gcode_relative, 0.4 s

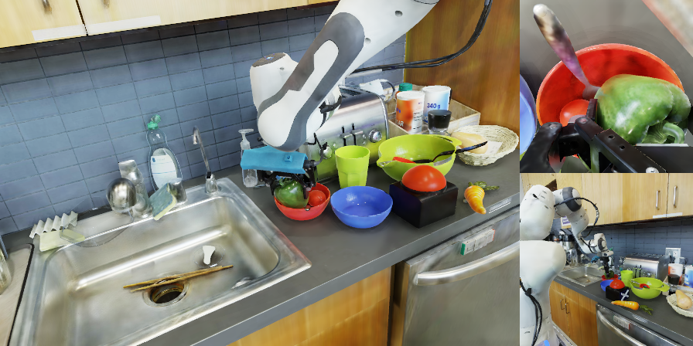R 641 224 49, 14 -14 -98, 76 65 1, 79. Camera -25 587 481, 83 -36 -43, -45 -89 -12

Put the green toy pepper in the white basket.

G91 G1 X-0.1 Y0.0 Z-0.9 A0.0 B0.0 C0.0 S38.8
